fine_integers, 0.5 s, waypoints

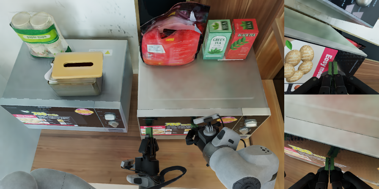R 602 221 229, 48 61 -63, 78 -62 0, 0. L 504 367 195, 79 51 33, -49 20 85, 0. Camera 236 157 1122, 37 31 -88, 55 -83 -6
60161,22128,22916,-22874,-11050,-10833,0,50379,36656,19464,3722,13206,14622,0

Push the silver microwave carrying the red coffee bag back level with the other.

62997,23163,23767,-22875,-10747,-11538,42,52055,39970,19913,3515,12928,15009,24
